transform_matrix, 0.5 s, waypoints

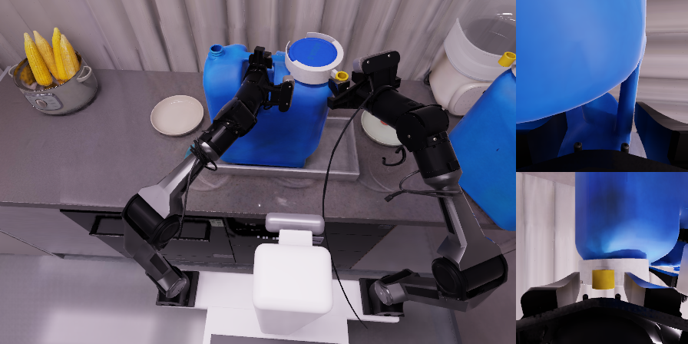R 368 -124 402, 85 41 -33, -43 90 1, 54. L 453 56 361, 95 -23 -21, 20 -7 98, 65. Camera -155 43 857, 52 3 -85, 4 -100 -1
right matrix: -0.300 -0.429 0.852 0.368 -0.133 0.903 0.408 -0.124 -0.945 0.009 -0.328 0.402; gripper: 0.054
left matrix: 0.239 0.200 0.950 0.453 0.971 -0.071 -0.229 0.056 0.022 0.977 -0.211 0.361; gripper: 0.065

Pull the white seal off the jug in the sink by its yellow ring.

right matrix: -0.276 -0.429 0.860 0.374 -0.121 0.903 0.412 -0.119 -0.953 0.010 -0.301 0.407; gripper: 0.053
left matrix: 0.256 0.171 0.951 0.450 0.967 -0.049 -0.252 0.056 0.003 0.984 -0.178 0.373; gripper: 0.009
